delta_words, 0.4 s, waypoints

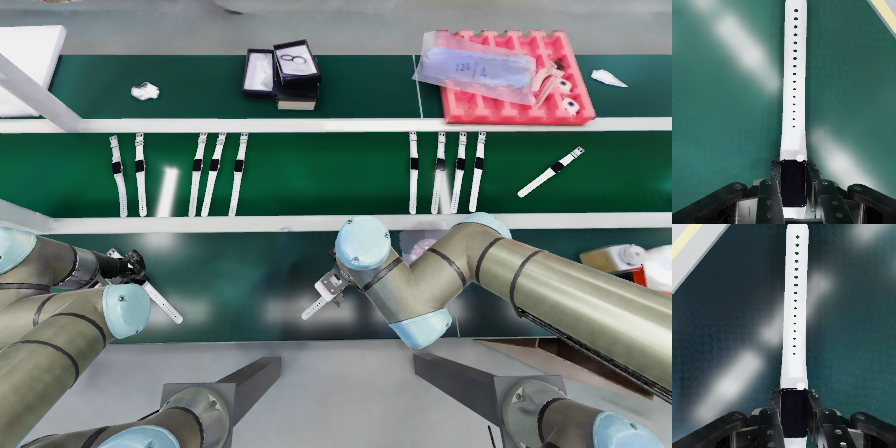R 45 680 100, 0 100 0, -66 0 76, 23. L -475 693 89, 0 100 0, -63 0 -77, 23. Camera 712, 1 95 32, 100 -1 0

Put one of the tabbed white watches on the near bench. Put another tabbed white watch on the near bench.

R down 14 near 1 tipaway 0 close 23 L down 1 near 1 tipaway 0 open 19
